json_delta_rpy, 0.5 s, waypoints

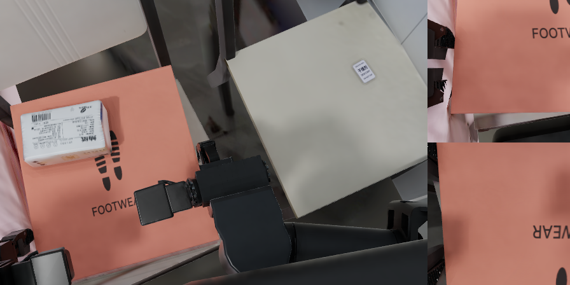R 277 -26 86, 11 6 -99, 98 -16 10, 82. L 309 293 110, 21 -13 -97, -95 20 -23, 10. Camera 162 24 992, 21 -10 -97, -41 -91 0

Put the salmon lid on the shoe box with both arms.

{"right": {"position": {"x": 0.7, "y": 1.8, "z": -3.0}, "rotation": {"roll": 0.1, "pitch": -0.2, "yaw": -0.1}}, "left": {"position": {"x": 0.6, "y": -7.3, "z": -2.9}, "rotation": {"roll": -0.8, "pitch": -0.1, "yaw": -0.6}}}
